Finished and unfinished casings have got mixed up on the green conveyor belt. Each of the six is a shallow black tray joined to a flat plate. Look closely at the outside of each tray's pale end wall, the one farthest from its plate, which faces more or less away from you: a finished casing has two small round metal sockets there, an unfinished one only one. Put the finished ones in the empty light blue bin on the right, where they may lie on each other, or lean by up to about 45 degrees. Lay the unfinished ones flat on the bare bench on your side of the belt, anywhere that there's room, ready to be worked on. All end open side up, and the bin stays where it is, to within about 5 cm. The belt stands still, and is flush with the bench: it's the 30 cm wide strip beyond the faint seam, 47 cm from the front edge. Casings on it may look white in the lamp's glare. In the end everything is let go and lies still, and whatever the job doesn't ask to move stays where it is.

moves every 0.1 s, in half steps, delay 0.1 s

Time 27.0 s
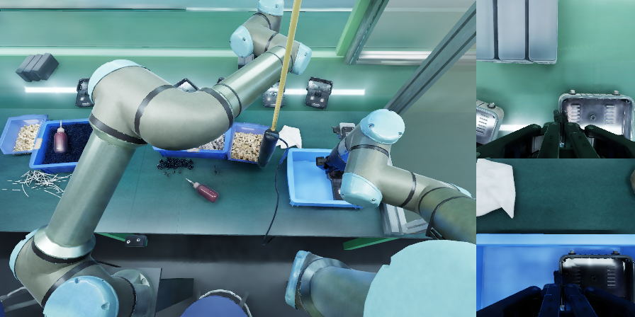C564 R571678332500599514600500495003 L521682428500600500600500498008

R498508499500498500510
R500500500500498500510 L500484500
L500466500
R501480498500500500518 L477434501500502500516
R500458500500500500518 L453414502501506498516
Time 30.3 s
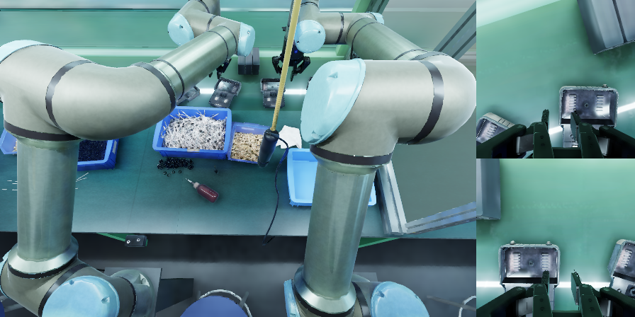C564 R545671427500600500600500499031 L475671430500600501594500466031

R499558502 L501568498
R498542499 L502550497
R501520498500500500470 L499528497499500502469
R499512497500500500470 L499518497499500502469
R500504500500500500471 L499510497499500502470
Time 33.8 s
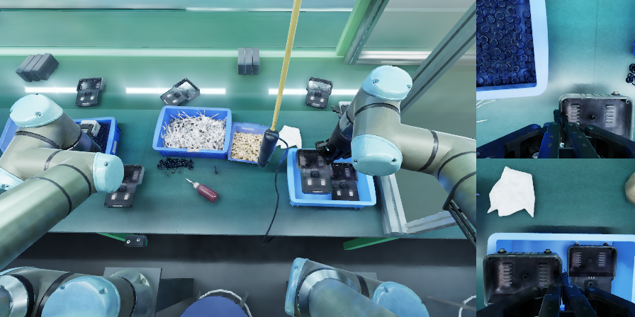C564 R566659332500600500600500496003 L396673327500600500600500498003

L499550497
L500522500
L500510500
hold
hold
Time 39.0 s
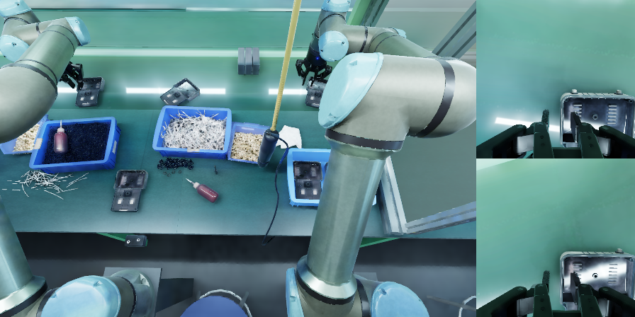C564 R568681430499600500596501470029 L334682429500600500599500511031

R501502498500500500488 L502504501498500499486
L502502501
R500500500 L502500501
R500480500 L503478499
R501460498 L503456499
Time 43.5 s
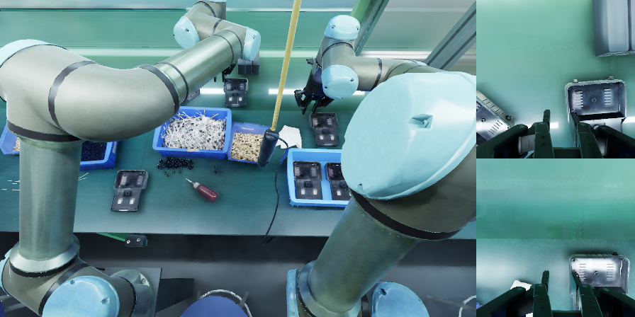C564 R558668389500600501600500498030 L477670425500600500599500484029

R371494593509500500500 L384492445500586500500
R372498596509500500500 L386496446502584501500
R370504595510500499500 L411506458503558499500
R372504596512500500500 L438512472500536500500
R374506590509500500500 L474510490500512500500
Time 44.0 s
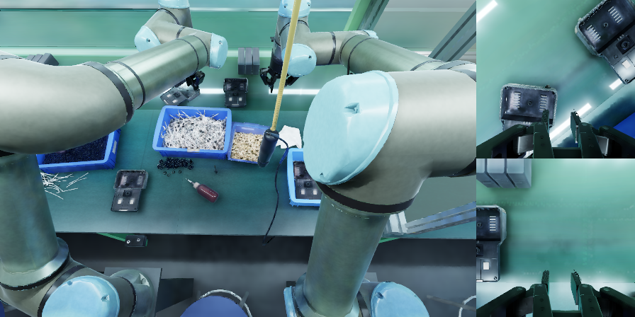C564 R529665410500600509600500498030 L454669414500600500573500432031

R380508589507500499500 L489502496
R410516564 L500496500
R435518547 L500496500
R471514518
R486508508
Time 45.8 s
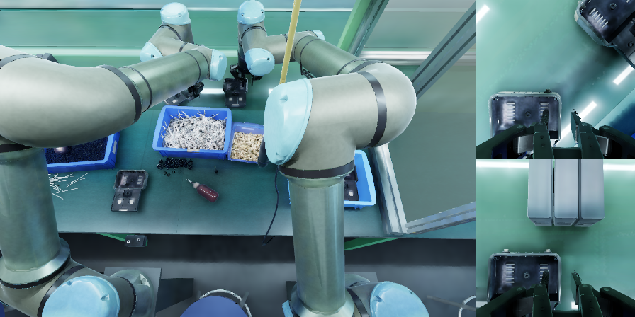C564 R507679429500599514600500499030 L454680415500600500567500426031

R498510499500500500470 L500514500498500499469
R498504499500500500471 L500508500500500500470
R498502499500500500489 L497504501500500500486
hold
R500498500 L498502499
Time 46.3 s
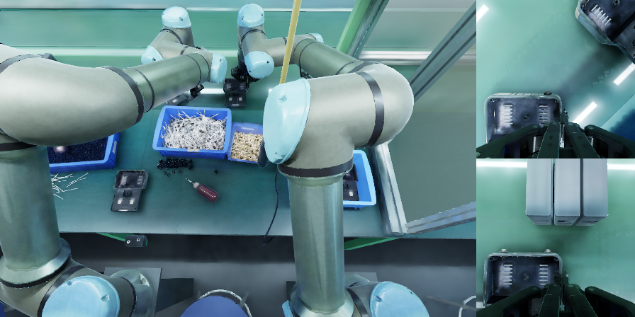C564 R507681428500599514600500499003 L454682415500600500567500426003

R500478500 L498480499
R498456499 L498458499
R506408494 L499406502
R511376488 L501374503
R541378454 L499372465502494501497
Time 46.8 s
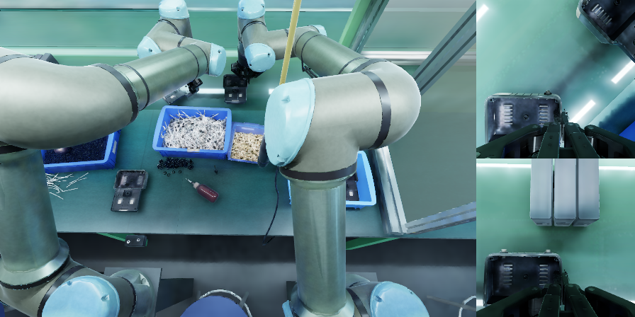C564 R507672427500599513600500499003 L454672415500600499567500426003

R568400426 L498394426500490500497
R593440398 L497438377500480500497
R598462394 L496466358501474498497
R602486390 L497490345503466499497
R603490388500502500497 L496492347500464500497
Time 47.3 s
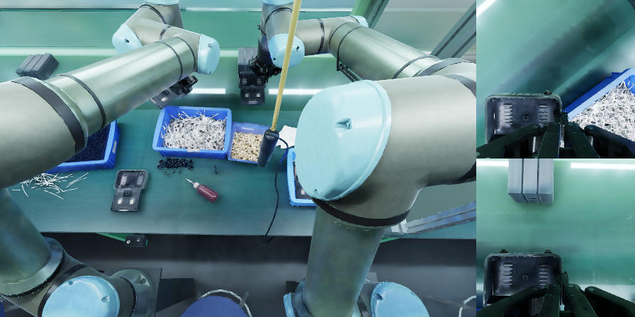C564 R524656408500599514600500499003 L453655393500600500576500436003

R600494386 L496496347500462500497
R598494385 L496498347500460500497
R593494382502502501497 L496498347503460499497
R590494378 L496498347500458500497
R581494374 L496500347500460500497
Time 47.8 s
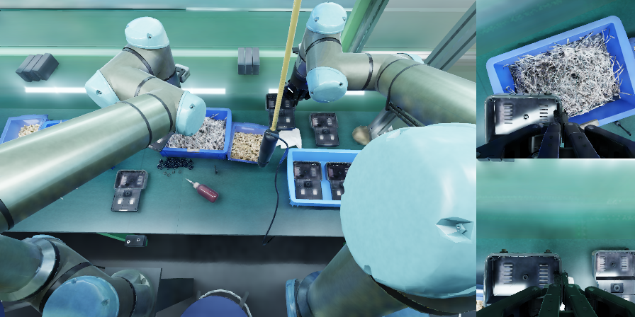C564 R547655381501599513600500498003 L451655357500600500593500462003

R576496371 L496502347500460500497
R566498365 L496522349501464498497
R559498361502502501497 L496540354501466498497
R543504361 L498576389500474500497
R532510364 L499598419500478500497
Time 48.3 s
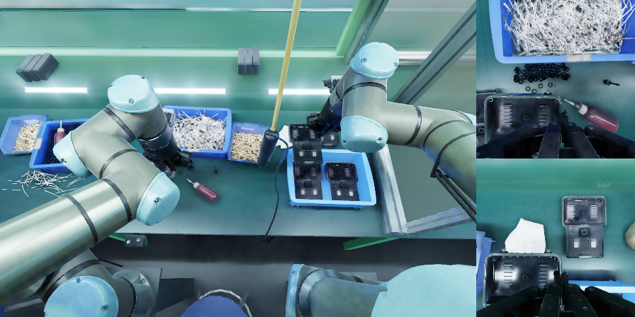C564 R563655350500599514600500497003 L450660323500600500600500491003

R517518400 L499604461500488500497
R510522432 L499592481
R504516472 L501566498
R501506489 L501548498
L501522498
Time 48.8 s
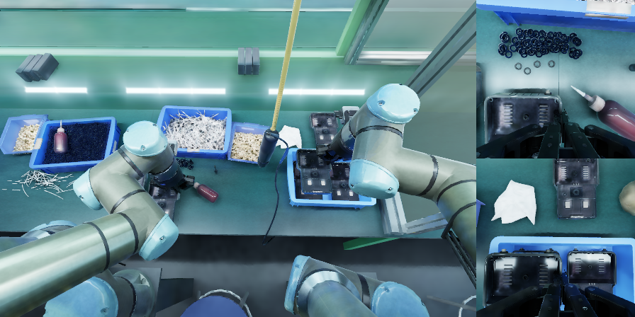C564 R566659332500599514600500497003 L450679316500600500600500498003

L500510500
hold
hold
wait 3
R499520497 L500500500500500500514
R499540497 L500502500500500500512
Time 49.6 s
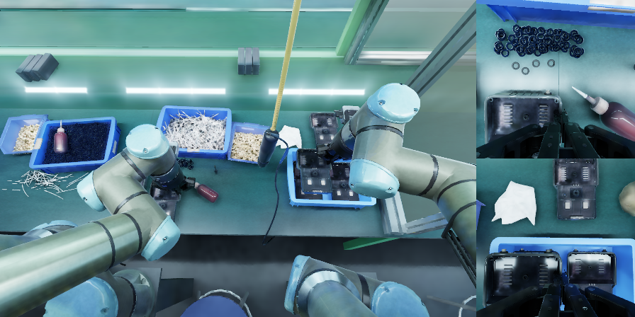C564 R566659332500599514600500496003 L450681315500600500600500498003

R498564495 L500500500500500500512
R499572497
R499560497 L499484497
R499542497 L500468500
R499520497498502499514 L502430501500500500540
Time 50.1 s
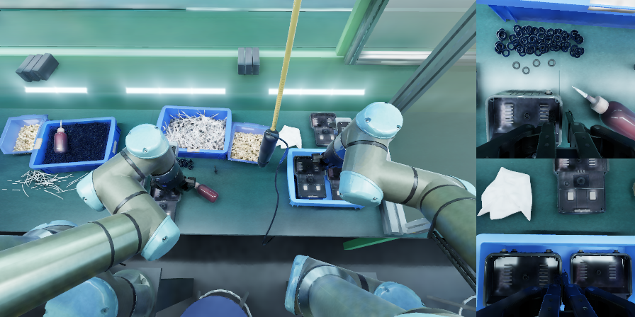C564 R566671332500599515600500496003 L450680315500600500600500498015

R499512497498502499510 L502404501500500500540
R501504498498500499510 L500384500500500500540
R501500498 L500386500500500500540
R501484498 L500414500500500500540
R501470498 L500440500501500498532
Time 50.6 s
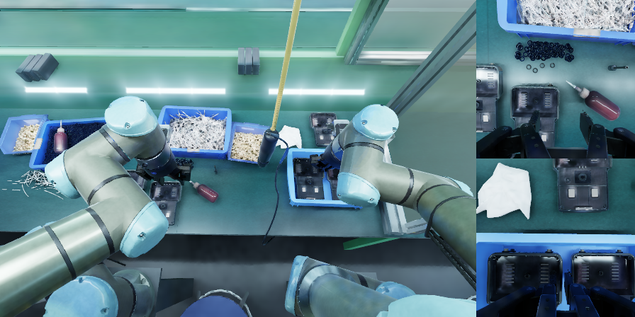C564 R566673332501599514600500496013 L450658315500600500600500498061

R502434501500500500540 L500476500500500500520
R502410501500500500540 L500488500500500500507
R502388501500500500540
R500390500500500500540
R500416500500500500540
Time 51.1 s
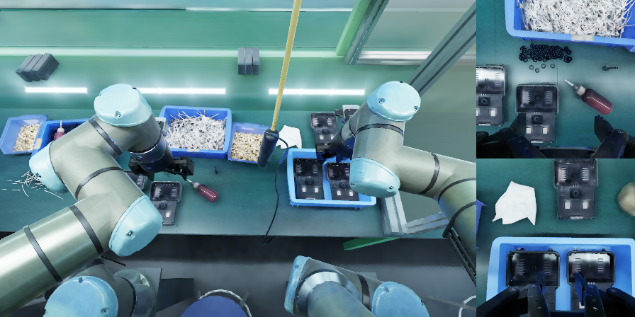C564 R566655332501599514600500496048 L450653315500600500600500498087

R502444501500500500532
R500476500500500500519
R500490500500500500506
hold
hold
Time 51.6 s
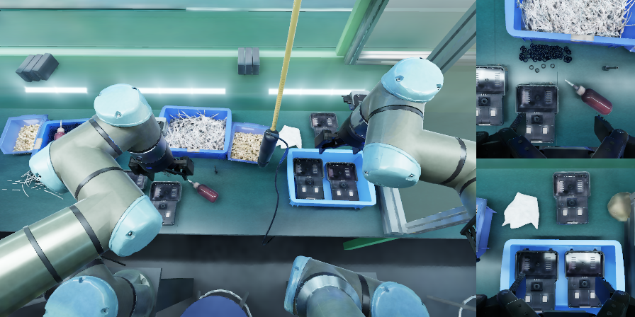C564 R566645332501599514600500496087 L450653315500600500600500498087

hold
hold
hold
hold
hold
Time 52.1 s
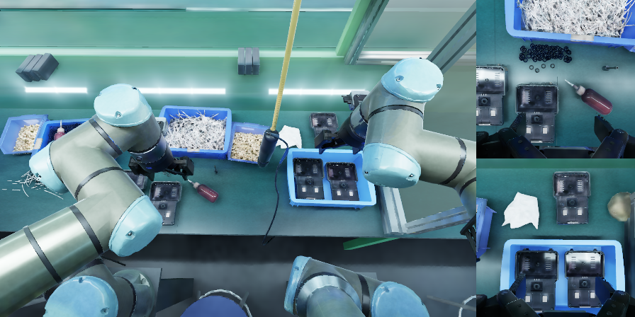C564 R566646332501599514600500496087 L450653315500600500600500498087

hold
hold
hold
hold
hold
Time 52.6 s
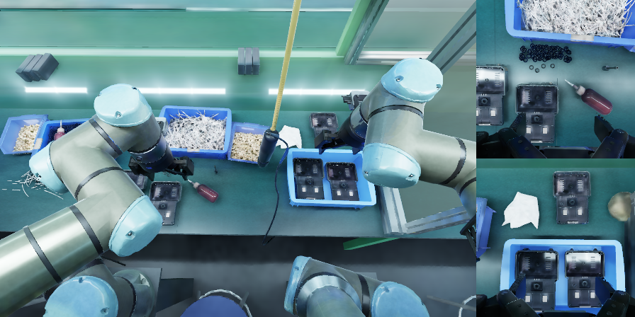C564 R566646332501599514600500496087 L450653315500600500600500498087

done
